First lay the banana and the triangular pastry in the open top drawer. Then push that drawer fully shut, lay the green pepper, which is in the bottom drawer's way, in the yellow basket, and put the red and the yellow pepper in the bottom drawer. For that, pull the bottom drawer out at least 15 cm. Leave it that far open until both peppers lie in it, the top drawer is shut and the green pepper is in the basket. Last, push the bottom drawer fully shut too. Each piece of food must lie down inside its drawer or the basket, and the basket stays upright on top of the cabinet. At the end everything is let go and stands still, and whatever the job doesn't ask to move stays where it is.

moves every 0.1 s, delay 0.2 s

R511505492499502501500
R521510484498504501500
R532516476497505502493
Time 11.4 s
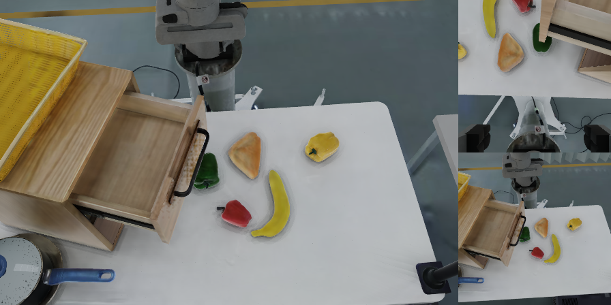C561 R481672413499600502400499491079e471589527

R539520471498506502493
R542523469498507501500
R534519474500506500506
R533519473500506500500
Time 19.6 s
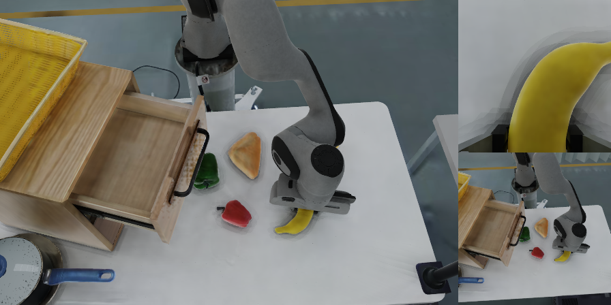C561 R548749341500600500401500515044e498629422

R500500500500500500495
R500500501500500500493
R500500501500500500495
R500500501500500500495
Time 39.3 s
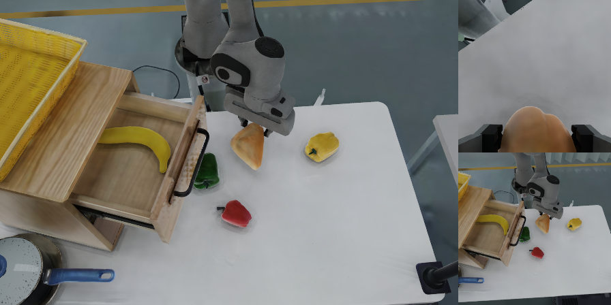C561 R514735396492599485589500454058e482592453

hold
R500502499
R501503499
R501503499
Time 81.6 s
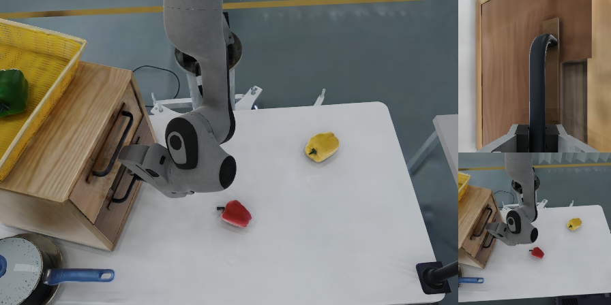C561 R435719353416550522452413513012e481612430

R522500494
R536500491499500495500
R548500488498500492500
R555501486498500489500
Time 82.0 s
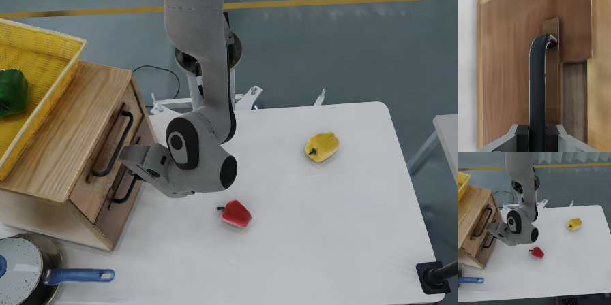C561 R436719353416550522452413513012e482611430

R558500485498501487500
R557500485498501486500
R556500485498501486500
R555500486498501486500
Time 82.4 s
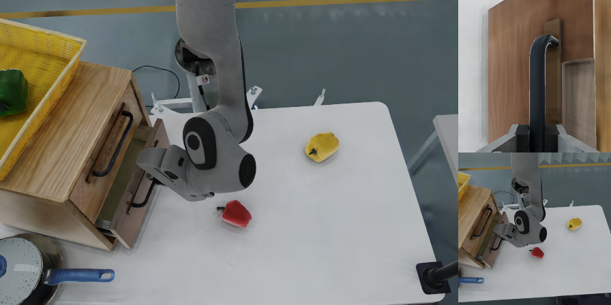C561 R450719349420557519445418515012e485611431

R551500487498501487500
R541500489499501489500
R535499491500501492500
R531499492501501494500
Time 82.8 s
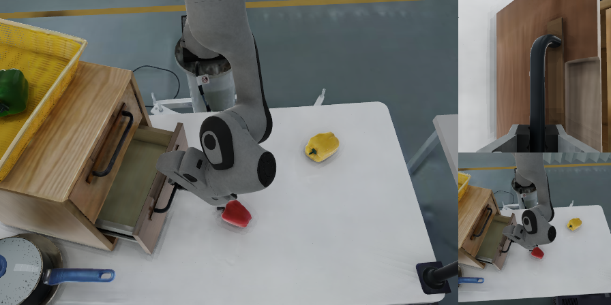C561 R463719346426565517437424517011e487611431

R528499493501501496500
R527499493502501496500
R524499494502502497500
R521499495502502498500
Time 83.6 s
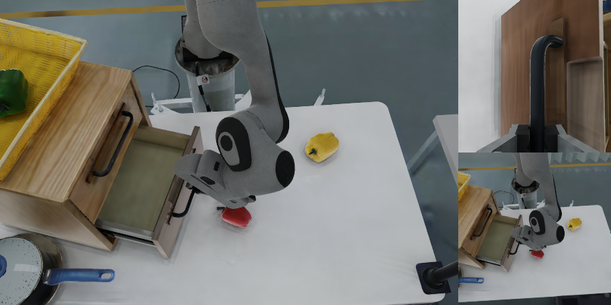C561 R473719344429569516434427518011e490613430

R518499495502502498500
R516499496502502498500
R513499496502502498500
R511499497502502498500
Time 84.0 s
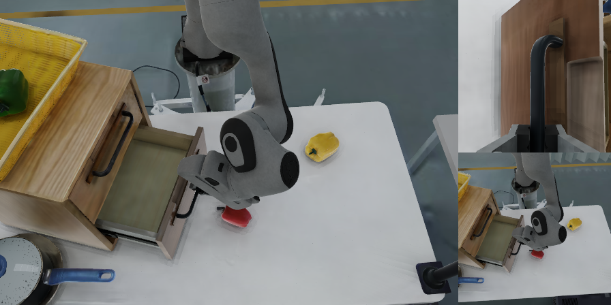C561 R476719343429569515434427518011e490613430

R510499497502502498500
R510499497502502498500
R510499497502502498500
R508499498502502498500
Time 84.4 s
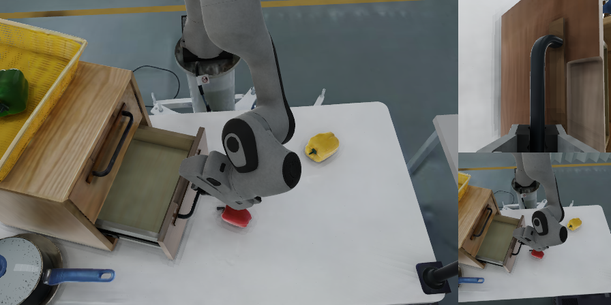C561 R476719343429569515433427518011e491613430

R505499498
hold
hold
R497499500
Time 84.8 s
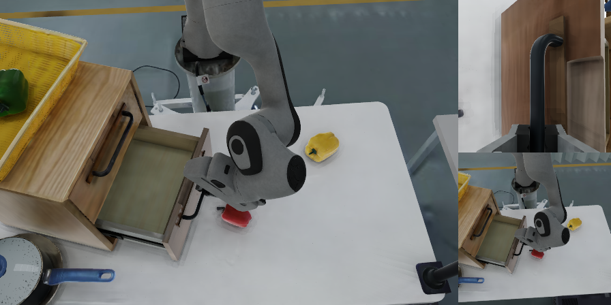C561 R479719342430569518433428518011e491615429

R497499500
R497499500
R497499500
R497499500
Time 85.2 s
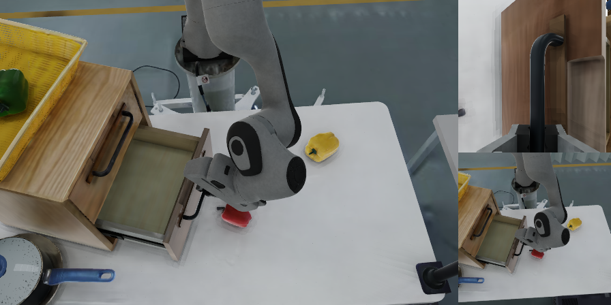C561 R480719342431570518433428518011e491615429

R497499500
R497499500
R497499500
R497499500500499500527
R497499500500499500527
R498500501499500501518
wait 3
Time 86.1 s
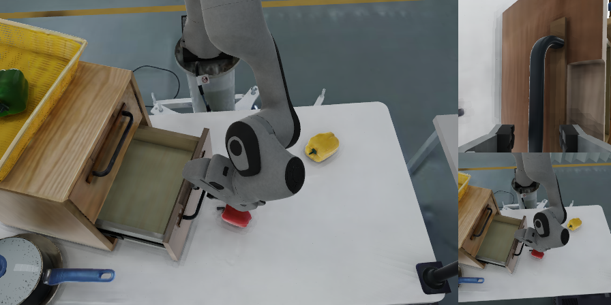C561 R479719342431570519432429516038e491615429

R508491499
R518482497
R527474494501498499500
R535469493504496496500
R536473493508492491500
R533479493512489488500
R527486494514486486500
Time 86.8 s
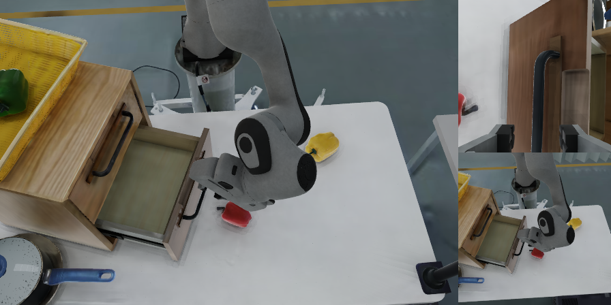C561 R485713339432571516430430514038e492615429

R523492495515484484500
R520496495516483483506
R518498495515482483506
R518500494514481483511
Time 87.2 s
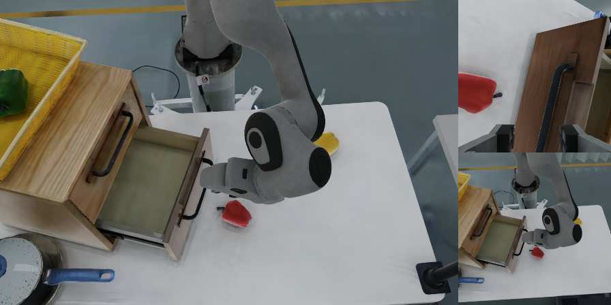C561 R493709337439577516421439494038e492614430

R518502493513481483508
R519504492513480483511
R519505492513479483507
R519507491512479483510
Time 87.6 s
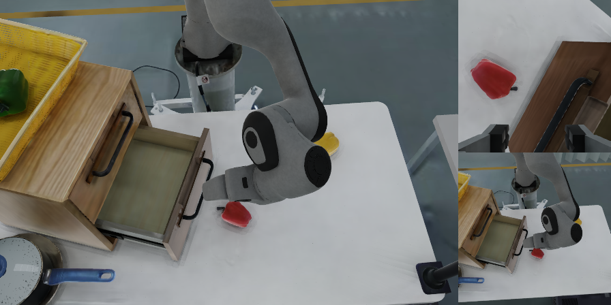C561 R497708335447583517417453470048e489614429

R519510490512478483507
R518512490511478483511
R518514490511478484508
R517516490511478484511
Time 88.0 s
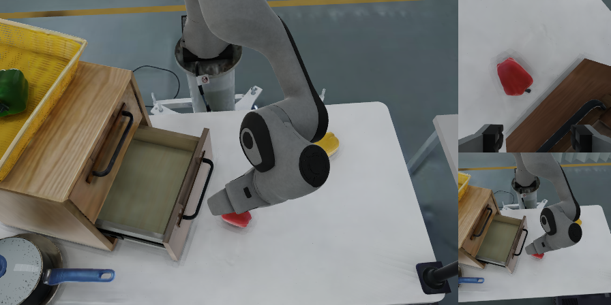C561 R501709334456588517421470447058e487614428

R517518491511477484508
R515521492509479485513
R513521493508482487509
R510519495506487490506
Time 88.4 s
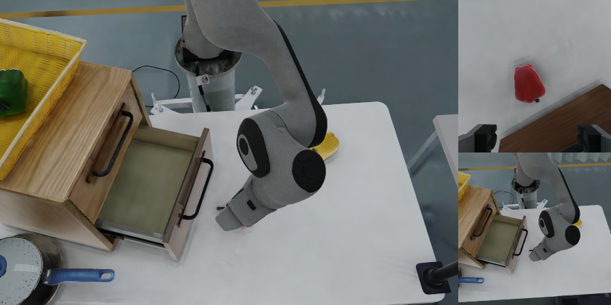C561 R505712332463591517433487427070e485617426

R508517496504491492500
R507515497502495494500
R507514498502496495500
R506514499502497495500
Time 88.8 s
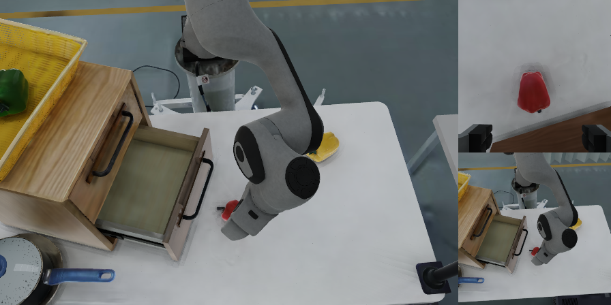C561 R505716331467593518442495419076e484619425

R506514499502497495500
R506512499501498495500
R506509499501499496500
R506507499500500496500
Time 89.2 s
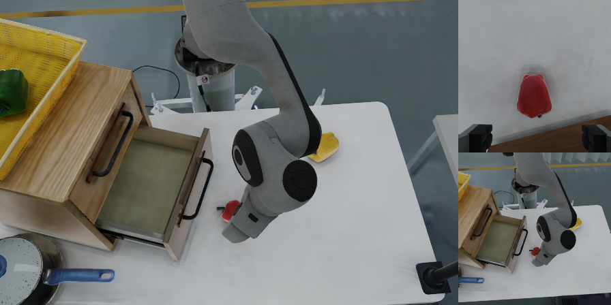C561 R505719331468593518445498416076e483620424

R506505499500500497500
R507505499500500497500
R506505500501500497500
R505504500
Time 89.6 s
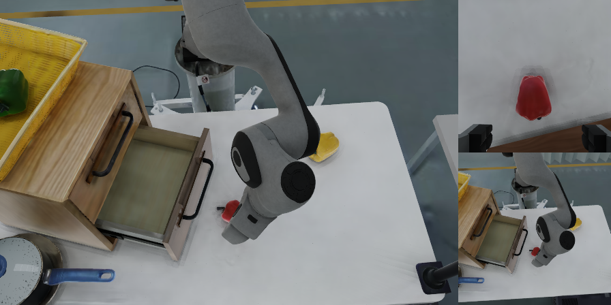C561 R505720331469593518446498416076e483621423

R503503500
R502502499
hold
hold
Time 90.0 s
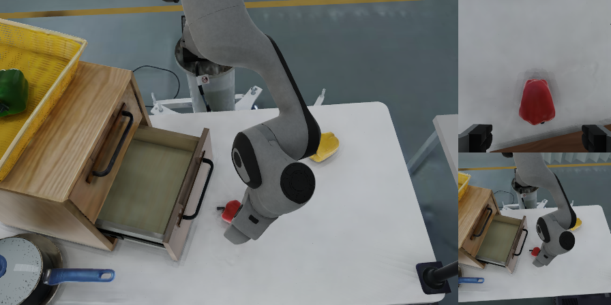C561 R507721331471594519446500416076e483621423

hold
hold
hold
hold
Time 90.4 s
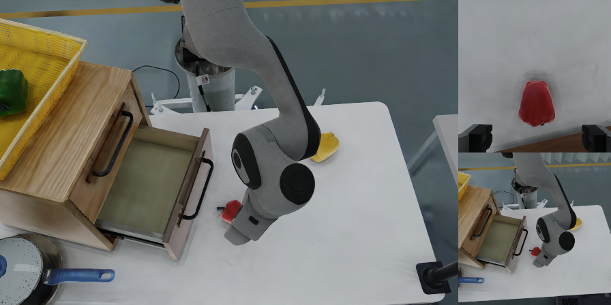C561 R507721331472594519446500416076e483622423

R496512503
R492524505
R488536507
R485544509
R484542510
R485535509
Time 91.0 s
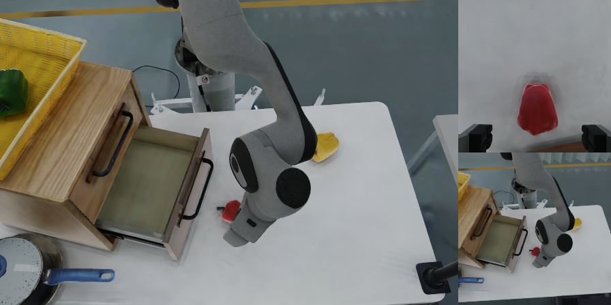C561 R506726331472594520445502416076e482623422

R487527508498499503500
R488522507498499503500
R489518506497499503500
R489516506497499503500
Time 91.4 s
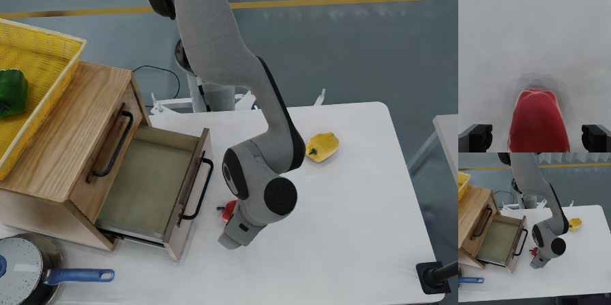C561 R503738333474594521445504417076e481628419

R490512506498500503500
R491509505498500504500
R492505504498500504500
R494503503498500504500
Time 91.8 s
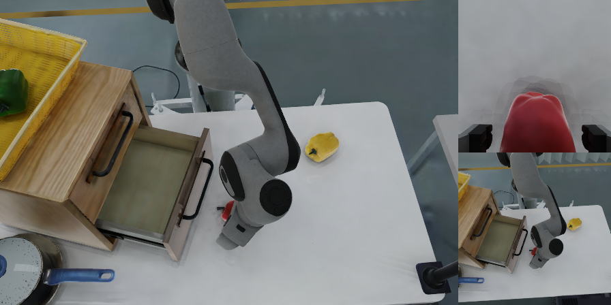C561 R502743334474594521445503416076e480629419

R494501503498500504495
R494500503498500504495
R494500503497500504493
R494500503497500504493
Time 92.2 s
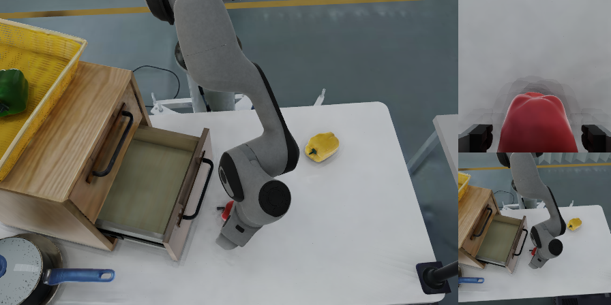C561 R501744335474594521445504416071e480630418

R496500503498500503495
R497498504499500502493
R498497503499500501493
R499496503499500501495
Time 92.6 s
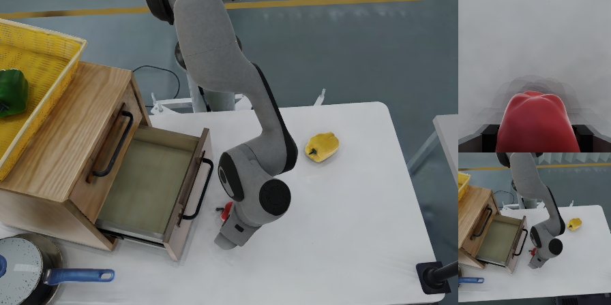C561 R500745335472594519445501416058e480630419

R500496502500500501494
R500497501
R501497500
hold
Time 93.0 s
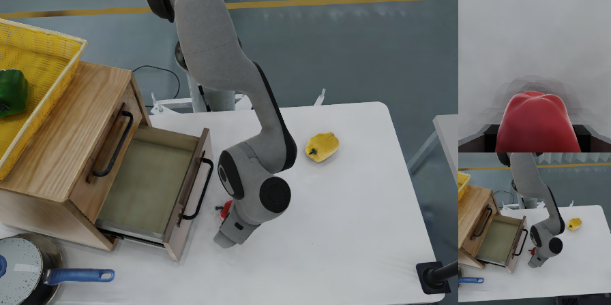C561 R500745335471594519445500416055e481629419

R500500500500500500506
hold
hold
hold
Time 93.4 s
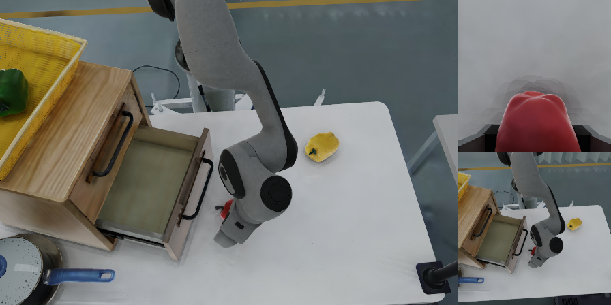C561 R500744335471594518445500416054e481628419

hold
R504488497
R508475494
R512460492
R516449491
R514460493
R511475496503501498500
R506491499503500498500
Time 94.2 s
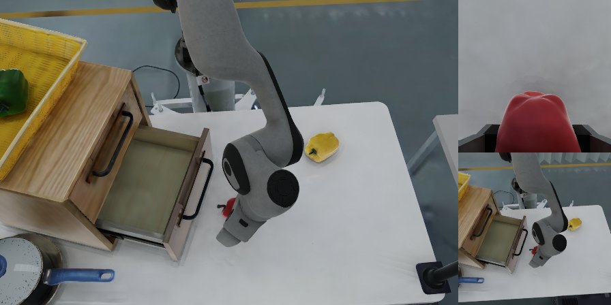C561 R501737333470594516446497416054e482625421

R503501500504500497500
R503503501504500497500
R503503500504500497500
R503503499503500498500
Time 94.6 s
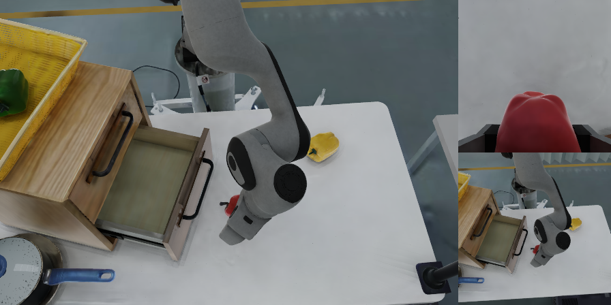C561 R503730333469594516446496416054e483622423

R502503497
R502502496
R501502497
R500501498
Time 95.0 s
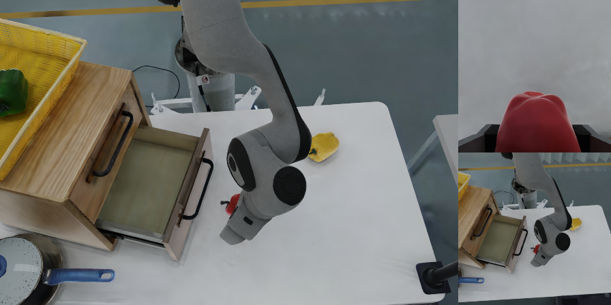C561 R504730333470594518446499416054e483623422

hold
hold
hold
hold
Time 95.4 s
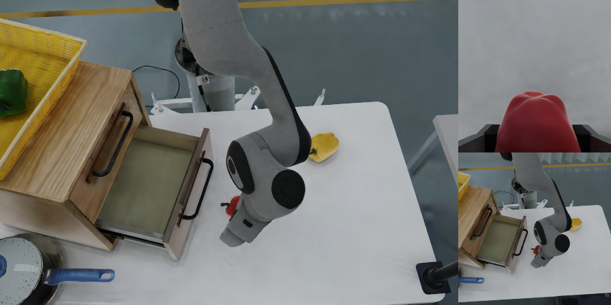C561 R504731332471594519445500416054e482624422

R497486500499499499500
R493473500499498499500
R487456500498496498500
R482442502497495498500
R476436506497494499500
R470436512497493499500
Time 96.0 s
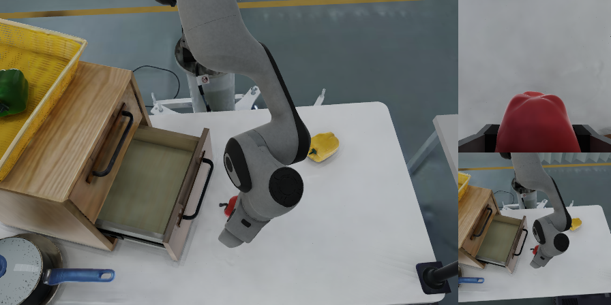C561 R503725330472595517447500415054e481621423

R460440518498492500500
R450444521498492501500
R447457523499493501500
R448468524499493502500
